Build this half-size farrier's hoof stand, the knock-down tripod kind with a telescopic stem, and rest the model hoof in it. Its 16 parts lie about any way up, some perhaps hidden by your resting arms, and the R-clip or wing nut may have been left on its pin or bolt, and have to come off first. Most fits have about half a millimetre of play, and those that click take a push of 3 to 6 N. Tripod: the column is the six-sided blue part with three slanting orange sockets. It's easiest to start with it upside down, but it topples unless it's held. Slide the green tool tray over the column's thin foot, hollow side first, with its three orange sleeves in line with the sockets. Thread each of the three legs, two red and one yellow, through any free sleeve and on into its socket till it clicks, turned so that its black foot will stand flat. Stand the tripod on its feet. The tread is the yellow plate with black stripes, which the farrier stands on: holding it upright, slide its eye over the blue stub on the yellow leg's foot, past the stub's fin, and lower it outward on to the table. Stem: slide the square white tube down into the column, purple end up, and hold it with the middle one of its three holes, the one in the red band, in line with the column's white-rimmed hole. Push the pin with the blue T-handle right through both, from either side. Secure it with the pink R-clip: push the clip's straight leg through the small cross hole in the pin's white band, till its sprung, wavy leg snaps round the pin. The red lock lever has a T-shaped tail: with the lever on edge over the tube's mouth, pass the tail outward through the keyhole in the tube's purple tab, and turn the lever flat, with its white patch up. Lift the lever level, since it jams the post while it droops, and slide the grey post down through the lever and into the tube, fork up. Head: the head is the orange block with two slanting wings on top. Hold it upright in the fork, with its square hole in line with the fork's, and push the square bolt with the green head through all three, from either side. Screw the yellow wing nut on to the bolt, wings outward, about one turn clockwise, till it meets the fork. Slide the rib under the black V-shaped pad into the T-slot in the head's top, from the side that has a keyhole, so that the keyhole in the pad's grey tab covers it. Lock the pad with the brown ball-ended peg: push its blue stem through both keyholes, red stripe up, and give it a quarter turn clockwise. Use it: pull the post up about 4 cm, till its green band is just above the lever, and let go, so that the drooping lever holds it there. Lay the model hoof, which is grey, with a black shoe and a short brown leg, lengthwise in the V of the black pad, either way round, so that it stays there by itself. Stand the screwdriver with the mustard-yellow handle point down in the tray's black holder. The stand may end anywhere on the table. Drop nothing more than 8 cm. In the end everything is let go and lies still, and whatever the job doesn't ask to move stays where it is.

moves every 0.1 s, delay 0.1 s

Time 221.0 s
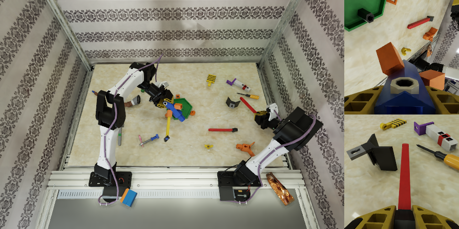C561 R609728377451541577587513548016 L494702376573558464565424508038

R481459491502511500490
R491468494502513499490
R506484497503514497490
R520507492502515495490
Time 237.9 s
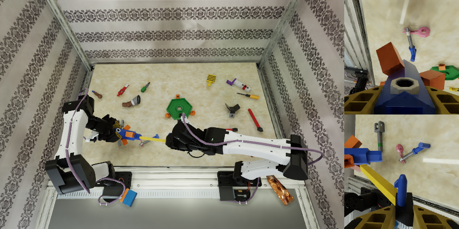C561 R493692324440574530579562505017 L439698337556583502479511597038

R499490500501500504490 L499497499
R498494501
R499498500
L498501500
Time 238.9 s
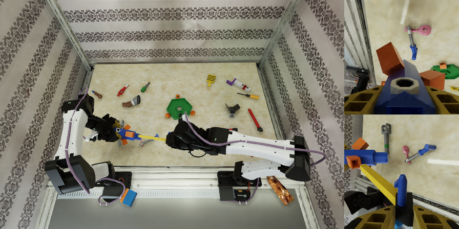C561 R493690324437571531576565506017 L439697337555583502480511597038

L499501501
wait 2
R502504505499500499490
R504508509499499497490
R511519520497496495490
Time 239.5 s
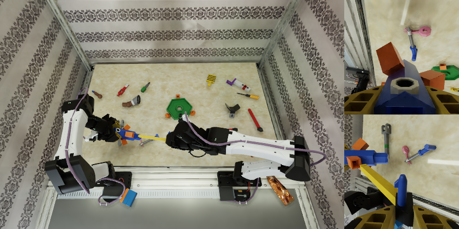C561 R493690325437571531576565505017 L439697337555584502480511597038

R518529527495493492490
R527542533492490491490
R531551532489486492490
R536557528487483497490
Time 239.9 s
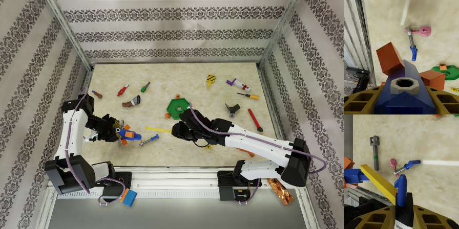C561 R501696338441575530579561501017 L439697337555584502480512597038

R538556524486482502490
R538557518485483510490
R535557516485485517490
R520551505489487518490
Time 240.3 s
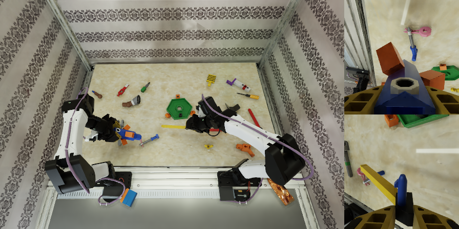C561 R518715352441579517580560495017 L439697337555584501480512597038

R504541497493488517490
R488525491498488514490
R483518493499490511490
R487516493499493508490
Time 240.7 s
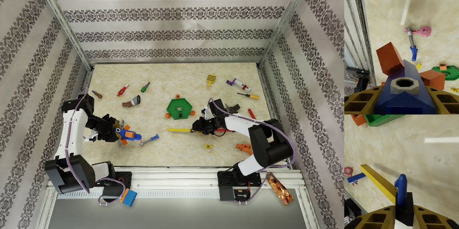C561 R523729354433574508573568494017 L439697337555584501480512597038

R492517492497495506490
R495518489496496505490
R496517489495496504490
R497513488495496503490
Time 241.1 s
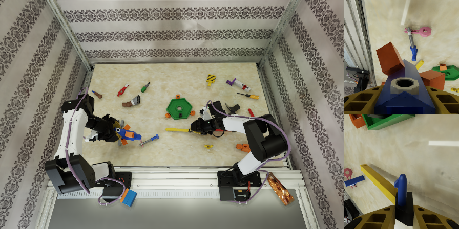C561 R521733356430571509571570497017 L439697337555584501480512597038

R497510488494496503490
R498507487494496503490
R498508486493496503490
R498508485493496502490
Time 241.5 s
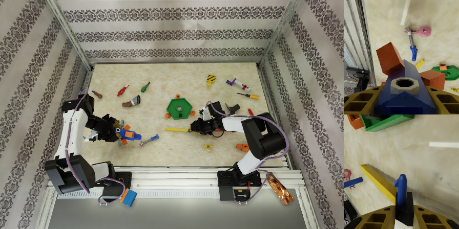C561 R521734356430570510571571499017 L439697337555584501480512597038

R498508485493496502490
R499506486494497502490
R500504489495498501490
R500502493497499501490
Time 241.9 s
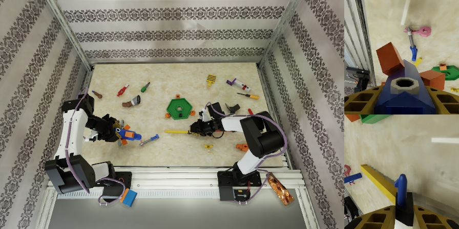C561 R520735354428569506569572498017 L439697337555584501480512597038

R501501496
R501502497
R501502498
R501502498
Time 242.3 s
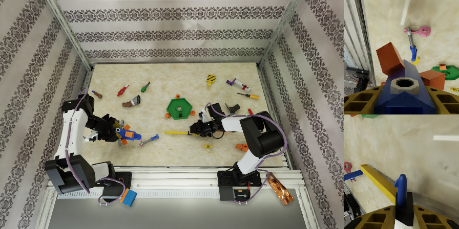C561 R520735353427568504568573498017 L439697337555584502480511597038

R502502498
R502501499
hold
hold
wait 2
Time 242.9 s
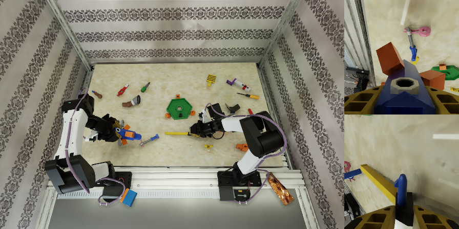C561 R520736353427569504569573497017 L439697337555584502480511597038

hold
R500500500500500499515
R500500500500500499515
R500500501500500499513
hold
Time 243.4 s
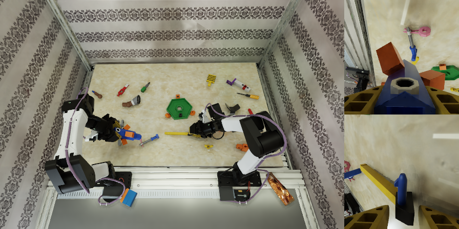C561 R521736352428569503569572497030 L439697337555584502480511597038

R500499502
R500499502
R503496502
R506493503
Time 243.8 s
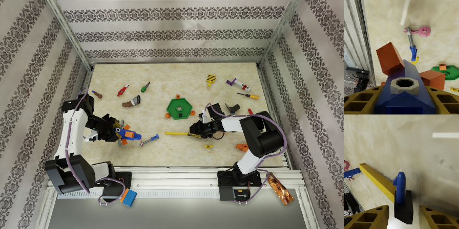C561 R521736352428569503569572496030 L439697337555584502480511597038

R514484503
R520475504
R520470507509497501500
R516470507513492501500
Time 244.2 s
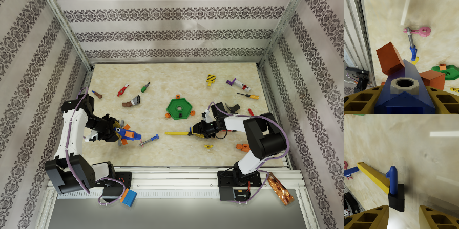C561 R526733352429571504570571495030 L439697337555584502480511597038

R510477509520485499500
R506481513526481498500
R504483517532477496500
R504482521537475495500
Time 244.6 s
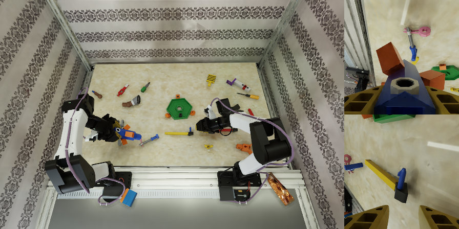C561 R529728355429570507570569517030 L439697337555584502480511597038

R505482527540475494524
R507483531542476493524
R510488538543476492513
R511492544545477492500
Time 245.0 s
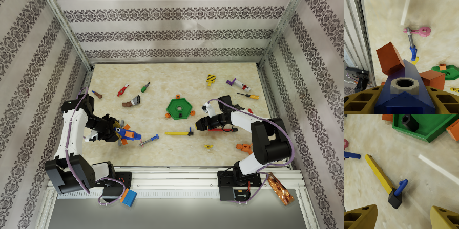C561 R530726359430570512564555553054 L439697337555584502480511597038

R512496549546477492500
R513502550545478491500
R511502546540481492500
R509499542536484493500
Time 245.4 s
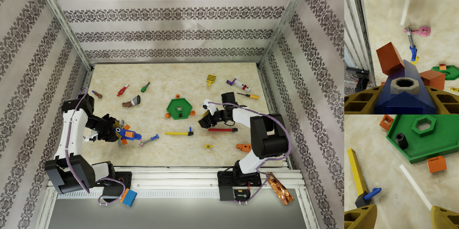C561 R534727369430569522552527581054 L439697337555584502480511597038

R505494533528489495500
R503492526521493496500
R501492520515496498500
R501493517511498499500
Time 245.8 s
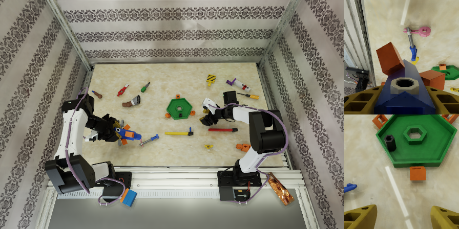C561 R536728374431567527542507590054 L439697337555584502480511597038

R501494515508500499500
R502495514506501500500
R502495514506501500500
R502496512505501500500
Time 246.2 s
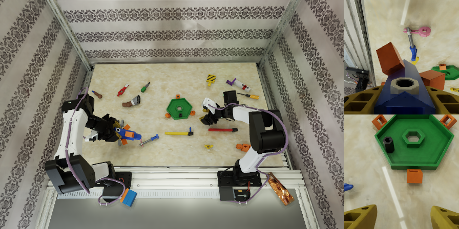C561 R536728376430566529541502591054 L439697337555584502480511597038

R501497508503501500500
R500499504
hold
hold
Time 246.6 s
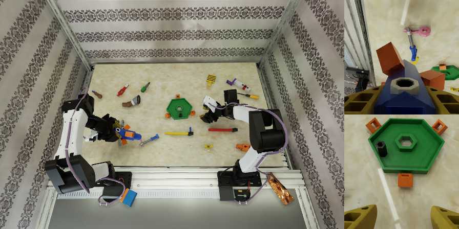C561 R536727379430564532541499591054 L439697337555584502480511597038

hold
hold
R494505502
R488510504
R482516508
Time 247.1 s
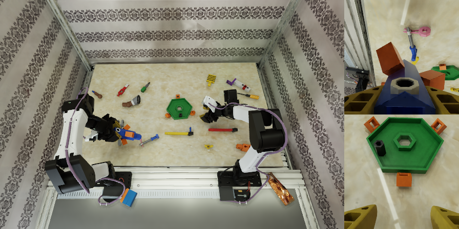C561 R536728379431565533541498591054 L439697337555584502480511597038

R478516509499499501500
R480512509
R483507509
R485505508
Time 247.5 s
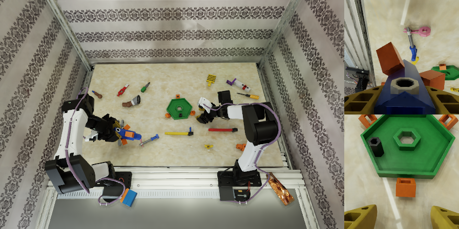C561 R531734381431566530540500592054 L439697337555584502480511597038

R489503506
R490504505
R491504504
R489504503
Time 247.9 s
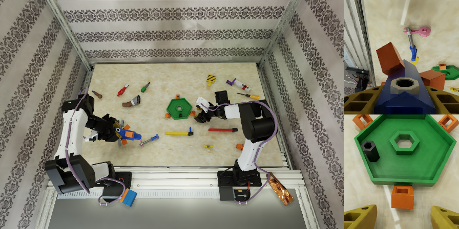C561 R529735383431565531540499591054 L439697337555584502480511597038

R489504502
R489504502
R490505503
R492504502
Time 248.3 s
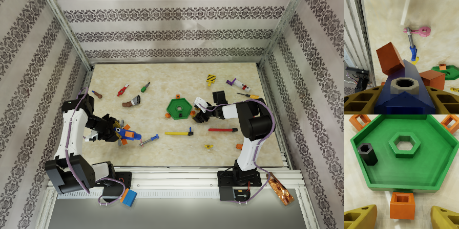C561 R526737384431565531540499592054 L439697337555584502480511597038

R494502501
R495500501
R495499500
R495500499
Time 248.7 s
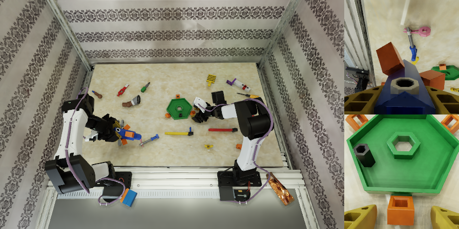C561 R526738385431565532541499591054 L439697337555584502480511597038

R495501498
R496501498
R498501499
hold
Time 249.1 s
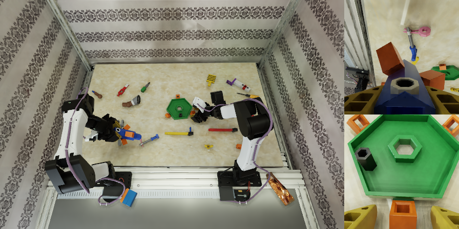C561 R524738385430565531541499591054 L439697337555584502480511597038

hold
hold
R500500500500500500460
R500500499500500500460
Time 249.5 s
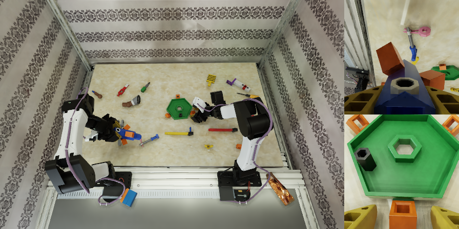C561 R524738385430565531541500591045 L439697337555584502480511597038

R500500499500500500465
R500500499500500500478
R500500499500500500478
R500500499500500500478
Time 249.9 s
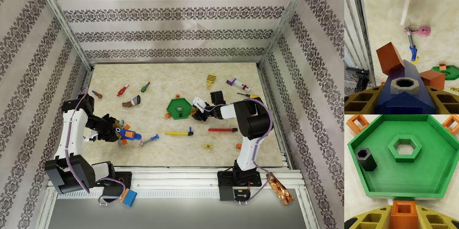C561 R524738385430565531541500591023 L439697337555584502480511597038

R501493500
R502485500
R502478500
R503471500
R503472500
R501475501
R501479502
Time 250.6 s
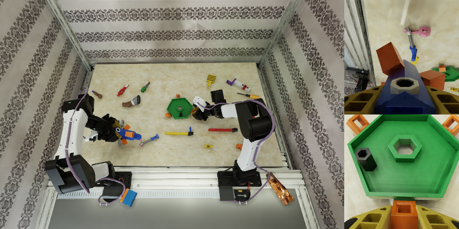C561 R525735384431566531542501591023 L439697337555584502480511597038

R501482502
R500481503503500502490
R500481504504500502490
R500482504504500502490
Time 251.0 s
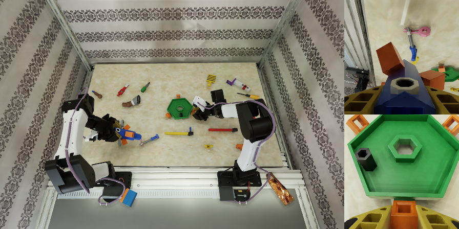C561 R525734384432567530542502591023 L439697337555584502480511597038

R499488503
R499495501
hold
R500501498
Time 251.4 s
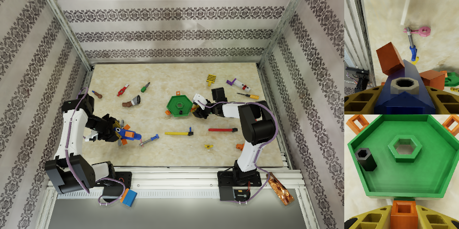C561 R525730385431565533542499591023 L439697337555584502480511597038

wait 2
L500502502502503500490
L500503504505505501490
L501507512512511502490
L501510519518518504490
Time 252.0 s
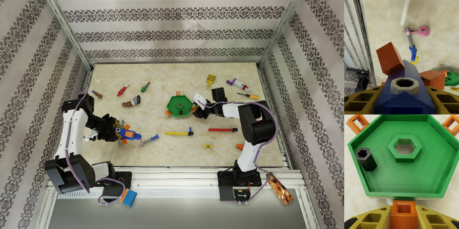C561 R525731385431565532542499591023 L439697337555584502481509598038

L503514526525525505490
L504518530529529507490
L505519533532531508490
L505519535533532510490
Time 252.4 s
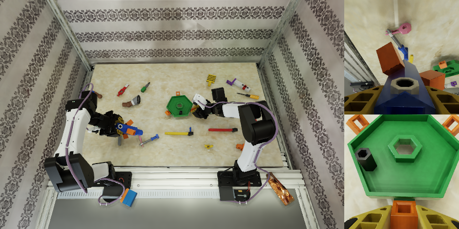C561 R525730385431565532541499591023 L441699344553584509503487599038

R502497500501500499490 L505517537534532511490
R504493501503500498490 L505515538536532512490
R510482503508499496490 L507513538536532512490
R516471505512499494490 L508511539537532512490
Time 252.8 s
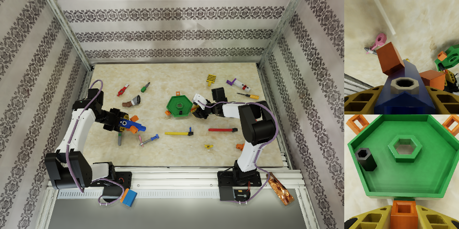C561 R525730384431564532541499591023 L444703352552584518533461586038

R523461505517498490490 L510509540538531513490
R527458504520498487490 L511507539539531513490
R530459501521499484490 L513503539540530514490
R532461499521499482490 L514500540541530514490
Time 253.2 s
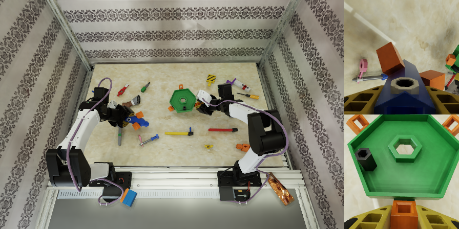C561 R530716385433561542539482590023 L448705360552581528559443557038

R533464496520500480490 L516498540542529514490
R534467493518500480490 L517496539542528514490
R535468491518501479490 L518493538543527514490
R536469489517501478490 L520489538544527515490
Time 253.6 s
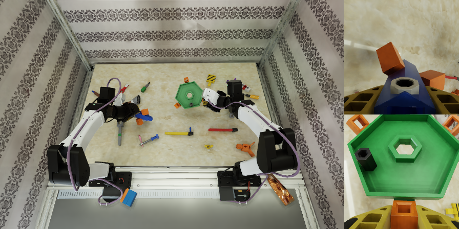C561 R539702383440559554534458584023 L453706367554576537576437518038

R535469487517501478490 L521486537545526515490
R535470485517502477490 L522483535546525514490
R535470482516502477490 L522481533546523514490
R535471481516503477490 L523478532547522514490
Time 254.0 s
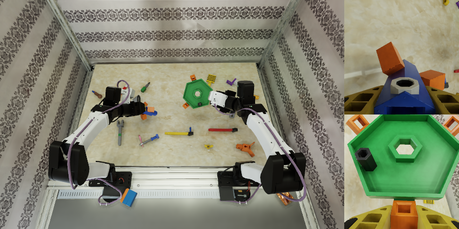C561 R547690378449557564525438575023 L460705373558568546581447477038

R535473478515503476490 L524475530548521514490
R534474477515504476490 L525472528549521513490
R531476478513504475490 L525470525549519513490
R529478481512504475490 L525467524550518512490
